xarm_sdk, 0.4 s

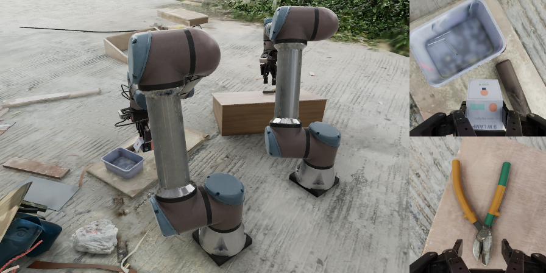R 522 -530 163, -23 13 -96, -95 18 25, 64. L 548 208 80, 0 0 -100, 99 -17 0, 52. Camera -504 709 845, 66 -52 -54, -61 -79 1
right.set_servo_cartesian([521.9, -530.4, 163.0, 165.6, 4.9, -102.1])
right.set_gripper_position(618)
left.set_servo_cartesian([548.0, 208.3, 79.8, -179.9, -0.1, 80.2])
left.set_gripper_position(507)

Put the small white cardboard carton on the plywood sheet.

right.set_servo_cartesian([519.4, -528.8, 158.4, 165.4, 5.0, -102.0])
right.set_gripper_position(619)
left.set_servo_cartesian([548.9, 209.0, 76.4, -180.0, -0.1, 80.2])
left.set_gripper_position(124)
